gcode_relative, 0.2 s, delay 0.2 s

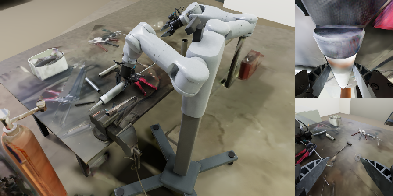R 360 -396 214, 75 31 -59, 39 -92 1, 82. L 452 34 32, 19 43 -89, -96 28 -6, 48. Camera -146 913 963, 30 -65 -70, -91 -42 0

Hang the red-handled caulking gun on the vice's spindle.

T2 G91 G1 X1.0 Y1.4 Z23.6 A0.0 B0.0 C0.0 S5.4
